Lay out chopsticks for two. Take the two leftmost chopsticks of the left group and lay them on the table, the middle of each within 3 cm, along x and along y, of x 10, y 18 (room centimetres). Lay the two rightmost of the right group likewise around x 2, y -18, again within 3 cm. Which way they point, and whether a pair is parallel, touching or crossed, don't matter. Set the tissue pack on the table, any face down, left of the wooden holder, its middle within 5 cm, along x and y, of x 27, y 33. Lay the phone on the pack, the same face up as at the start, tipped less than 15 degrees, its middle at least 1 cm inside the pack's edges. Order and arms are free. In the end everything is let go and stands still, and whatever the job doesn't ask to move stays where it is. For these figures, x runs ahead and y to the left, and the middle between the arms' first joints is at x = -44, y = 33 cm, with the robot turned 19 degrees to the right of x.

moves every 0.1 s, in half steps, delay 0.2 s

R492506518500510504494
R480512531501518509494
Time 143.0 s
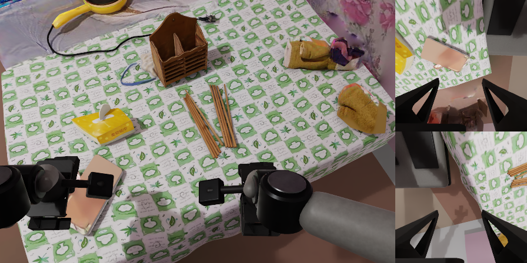C562 R529666295501600498501502600089e584579245 L435665298498600501503501400089e383577244

R471524564503530514484
R458534569500538520488
R455538581502544520481e473584554
R449540574501544522488e466588549
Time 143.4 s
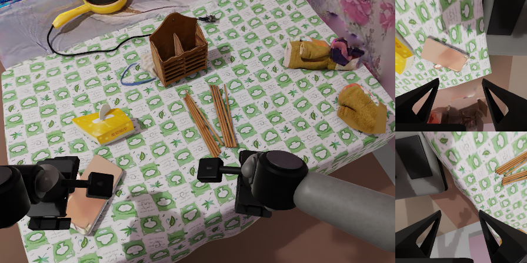C562 R526667306494600502518499598074e582585250 L435665298498600501503501400089e383577244

R449538578501544522480
R450536583503542523488
R448542576501542522481
R447544575500544522488
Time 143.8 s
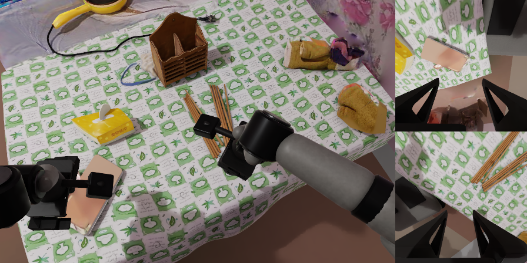C562 R519672325482598511549499587048e576602259 L435665298498600501503501400089e383577244

R444542576501544524480
R443538578501542524488
R446538577501542524482e408566526
R445536579503542523490
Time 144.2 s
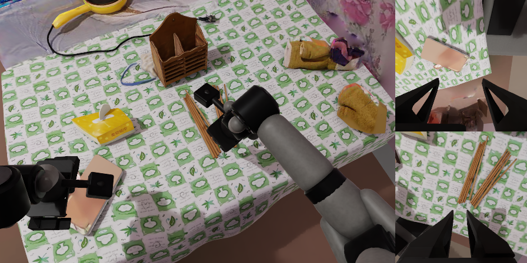C562 R512678344474594522574505567023e562621265 L435665298498600501503501400089e383577244

R450540566502534520487
R454546552502526516493
R470562524501514509500
R484572506500506504500
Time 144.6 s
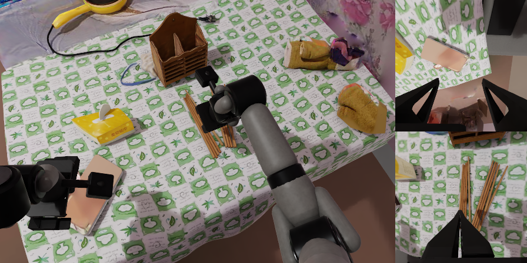C562 R505685359469590531588515545000e546631270 L435665298498600501503501400089e383577244

R492564494
R494556489
R486530492
R485512494
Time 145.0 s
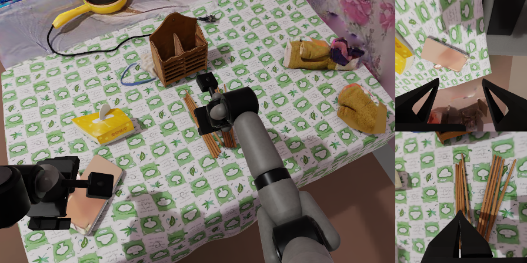C562 R505696362469589534591516539000e541633271 L435665298498600501503501400089e383577244

R487506495
R489506495
R490506493
R490506493
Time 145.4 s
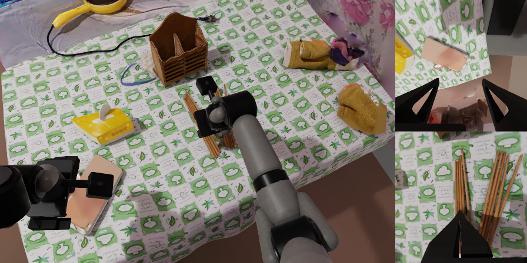C562 R504698362469589534591517539000e540633271 L435665298498600501503501400089e383577244

R492506494
R494504498
R496500500
hold
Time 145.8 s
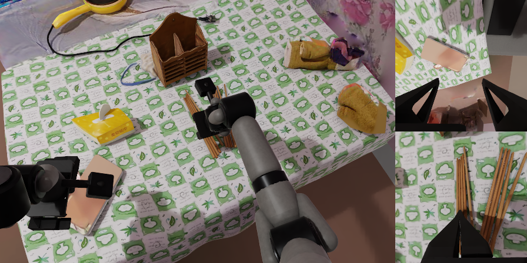C562 R503699361468589534590517540000e540634270 L435665298498600501503501400089e383577244

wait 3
R498504499
R496508498
R497512497
R500516496
R503516497
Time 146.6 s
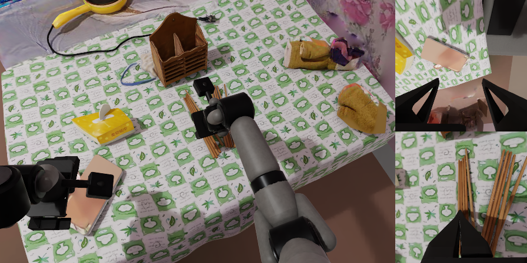C562 R502699362468588534590517540000e540634270 L435665298498600501503501400089e383577244

R503514499
R502512496
R504512495
R499510491
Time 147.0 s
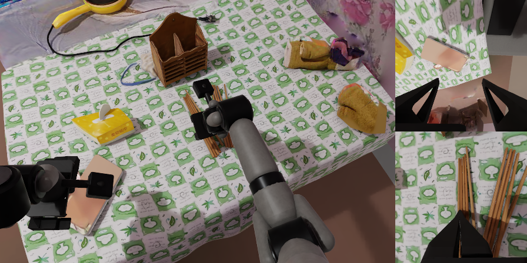C562 R502700362467588535590517541000e539634270 L435665298498600501503501400089e383577244

R493510486
R487510486
R484512482
R489510485
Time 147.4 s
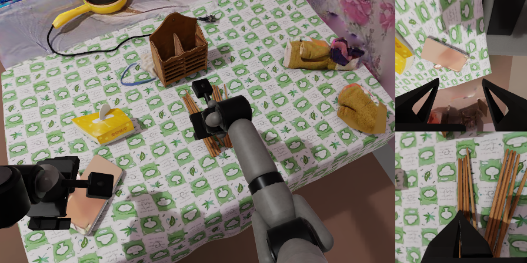C562 R501700362468588535590517541000e539634270 L435665298498600501503501400089e383577244

R497502488
R503494488
R504496491499500493514
R505496498503500488509
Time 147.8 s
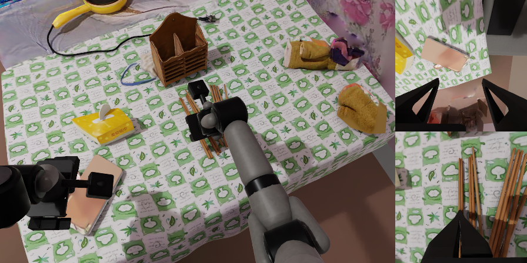C562 R499700361468588535590517541000e538635270 L435665298498600501503501400089e383577244

R506496500508500482517
R506494500509502478509
R503496497507502483512
R501496498505500487507
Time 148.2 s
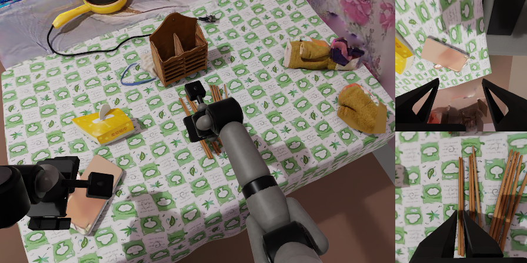C562 R499700360475589537591508541014e537636269 L435665298498600501503501400089e383577244

R505498498501500492500
R504500500
R504498500
R504496502
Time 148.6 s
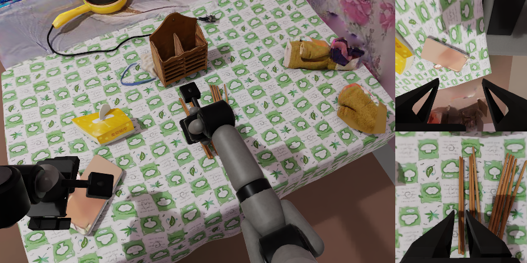C562 R499699360481590540591501542022e536637268 L435665298498600501503501400089e383577244

R504498502
R504498502
R504498502
R504498502
hold
R502506501
R500514500
R497516501
R497514501
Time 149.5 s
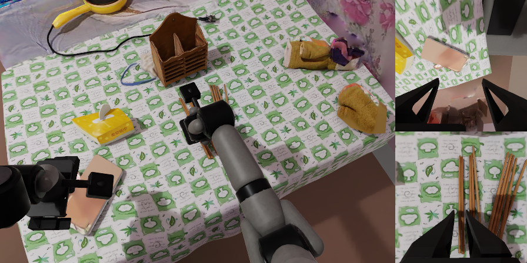C562 R499700359482590539591500541022e536637268 L435665298498600501503501400089e383577244

R496508500
R496506500
R496506500502500501483
R496504498502500501483
